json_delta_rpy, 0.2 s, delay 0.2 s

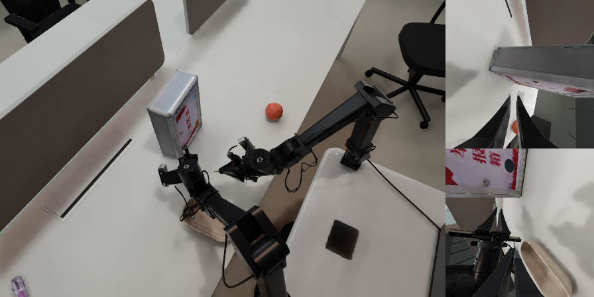R 343 61 138, 79 30 -53, -49 -21 -85, 5. L 483 76 118, 73 -54 -41, 31 -28 91, 11. Camera 104 419 956, 30 -44 -85, -83 -56 0

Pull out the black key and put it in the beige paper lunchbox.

{"right": {"position": {"x": -25.8, "y": 37.4, "z": -10.1}, "rotation": {"roll": -3.9, "pitch": 9.1, "yaw": 4.1}, "grip": 0.00}, "left": {"position": {"x": -15.9, "y": 61.3, "z": 13.3}, "rotation": {"roll": 4.4, "pitch": -5.4, "yaw": 5.3}, "grip": 0.51}}
